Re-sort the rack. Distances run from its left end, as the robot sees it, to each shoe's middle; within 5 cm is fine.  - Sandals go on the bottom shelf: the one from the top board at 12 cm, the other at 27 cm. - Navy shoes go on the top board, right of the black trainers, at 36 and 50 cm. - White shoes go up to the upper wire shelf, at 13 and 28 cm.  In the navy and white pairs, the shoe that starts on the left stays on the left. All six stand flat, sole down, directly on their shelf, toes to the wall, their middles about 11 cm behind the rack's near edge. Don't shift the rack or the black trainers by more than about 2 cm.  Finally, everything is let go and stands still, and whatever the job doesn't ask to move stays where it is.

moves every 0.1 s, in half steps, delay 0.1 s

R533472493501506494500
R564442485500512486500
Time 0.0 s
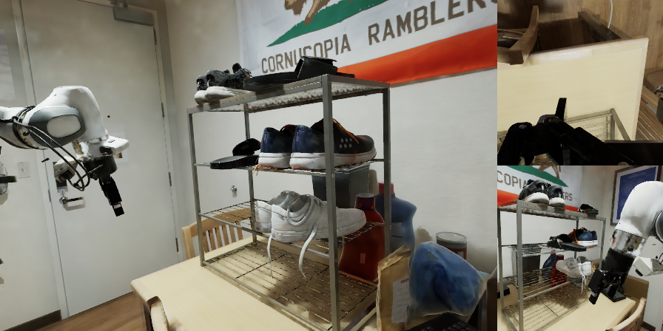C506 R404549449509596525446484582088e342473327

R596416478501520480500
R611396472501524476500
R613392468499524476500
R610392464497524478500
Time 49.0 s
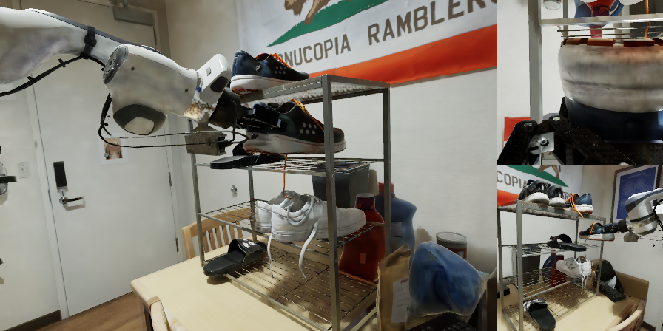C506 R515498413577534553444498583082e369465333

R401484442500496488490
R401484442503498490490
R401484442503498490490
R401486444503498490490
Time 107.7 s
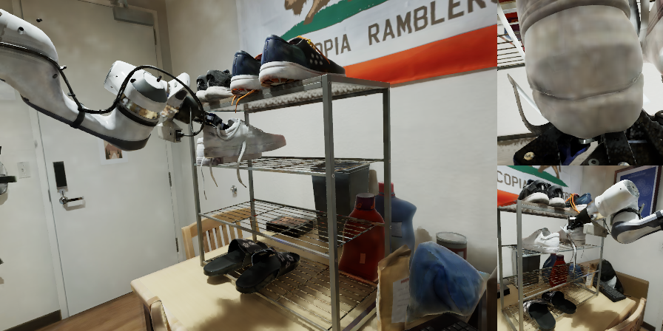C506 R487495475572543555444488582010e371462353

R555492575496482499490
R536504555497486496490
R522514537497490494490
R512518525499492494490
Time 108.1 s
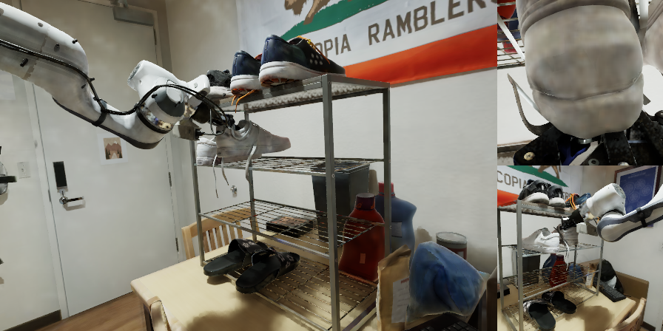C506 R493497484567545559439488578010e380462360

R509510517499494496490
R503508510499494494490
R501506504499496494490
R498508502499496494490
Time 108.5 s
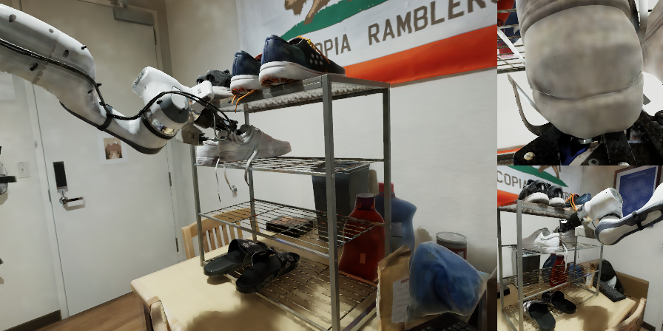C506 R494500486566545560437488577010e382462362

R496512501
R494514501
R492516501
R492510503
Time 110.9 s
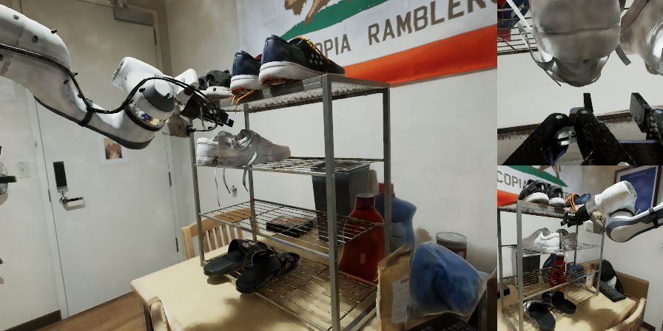C506 R485490478567539563435488575043e374462351

R422504422491500507540
R420506423489500508540
R420510425489500508540
R418512425491500507532
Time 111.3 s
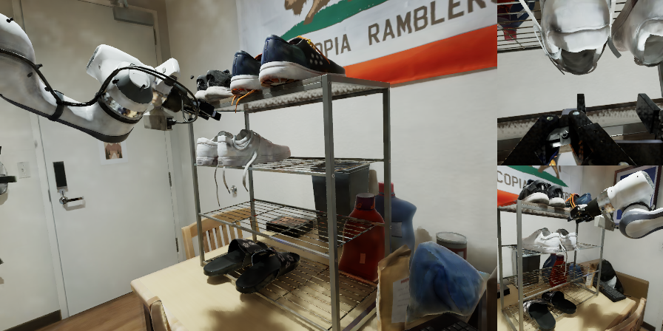C506 R476485469567539563436489576060e367464339

R423516430491500507523
R428520438491500507514
R438524446491500507505
R454528462491498507500
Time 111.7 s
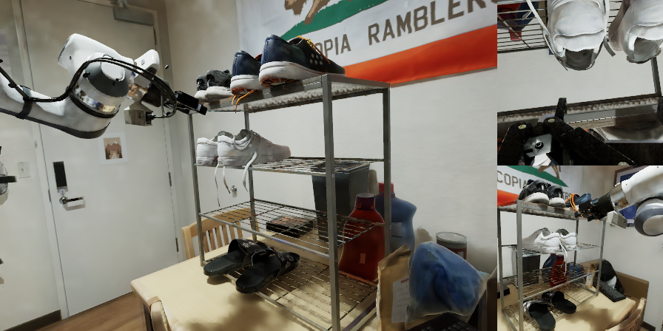C506 R467482461567539563436489576088e360468328

R461530467491498507500
R466530473489498508500e479520469
R468530476489500508500e480518473
R471528478491500507500
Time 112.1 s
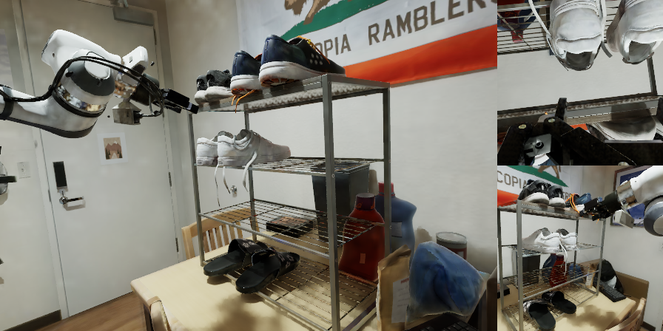C506 R462481457567539563436488576088e357471323

R475528477491500507500
R478528475491500507500
R480528475491500507500
R479528479491500507500
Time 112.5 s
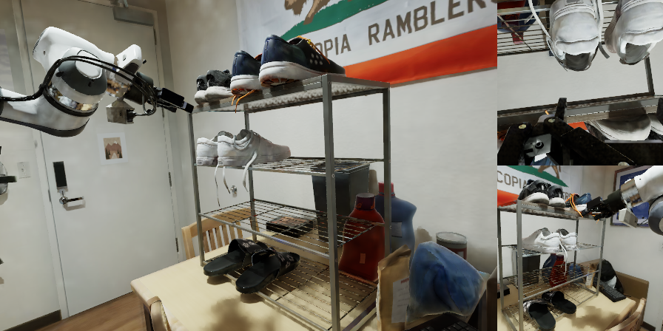C506 R459480455567540563436488576088e355472320

R482530484491500507500
R484532490491500507500
R489532492491498507500
R491532493491500507500
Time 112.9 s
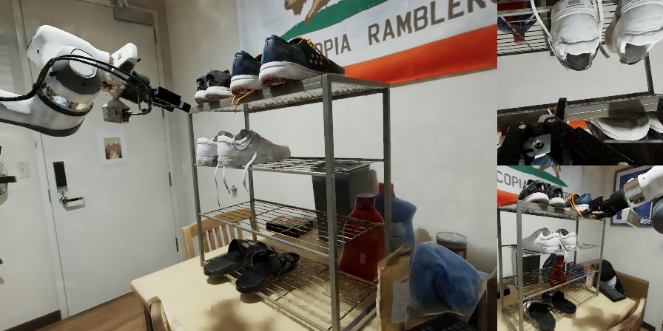C506 R458480453567539563436488576088e354474318

R493532493491500507500
R493532493491500507500
R493530493491500507500
R493530493491500507500
R493530493491500505500
R493530493491500505500
R493530493491500507500
R495530493491500507500
R495530493491500507500
R495530493491500507500
R495528493491500507500
R495528493491500507500
R493524495493498505500
R492520497492498503500
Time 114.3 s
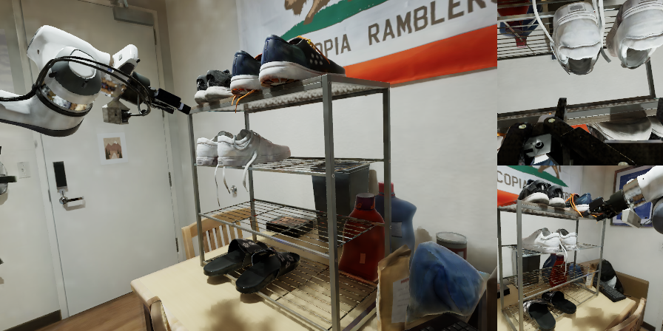C506 R458482453567541562436488576088e353474318

R492520497494498503500
R492518497495498505500
R492518497495498505500
R493518497495498505500
R493518497495498505500
R493518497495498505500
R493518497495498505500
R493518497495498505500
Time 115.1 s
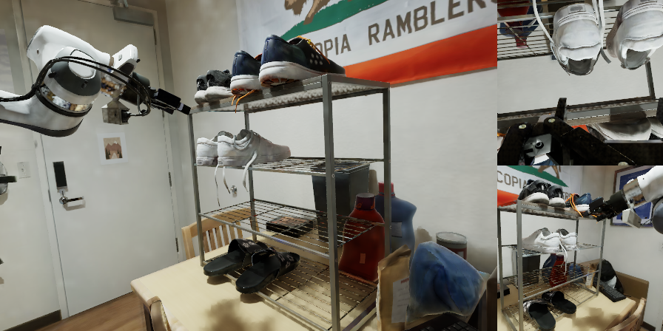C506 R458482453567541562436489576088e353474318

R494516499
R496510499
R498506498
hold
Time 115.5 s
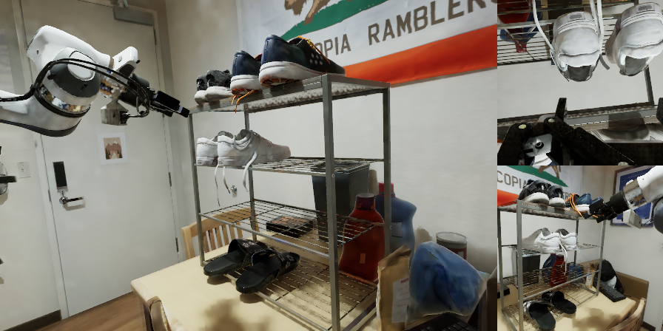C506 R457484453566544562436489576088e354474318

hold
hold
hold
hold
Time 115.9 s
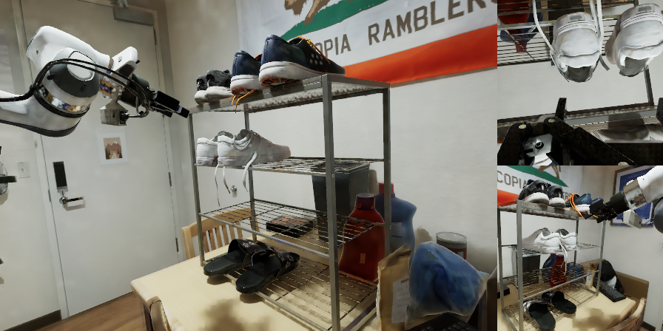C506 R457484453565544561436489576088e354474317

hold
hold
hold
hold
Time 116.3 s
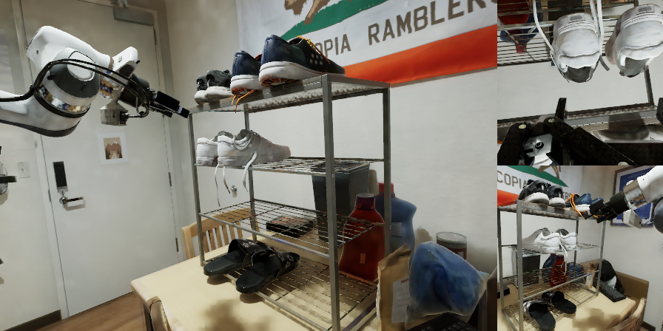C506 R457484453565544561436489576088e354474317

done
